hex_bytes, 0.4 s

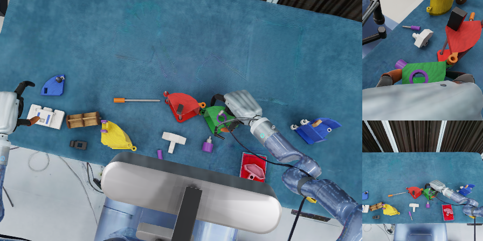R 115 973 193, -59 77 -24, -38 0 92, 72, tips 0 88 128, -8 148 137, -13 79 74, -29 85 66, -47 88 59. L -407 879 214, 48 80 36, -2 -40 92, 83, tips 1 83 131, 13 157 135, 23 76 91, 36 81 76, 55 87 71. Camera 1103, 0 98 18, 100 0 0

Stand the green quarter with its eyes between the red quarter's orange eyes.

82382881D800800800BAB800800800800800800800800800800800800800800800800800800800800800255800800800800800800800800800800800800800800800
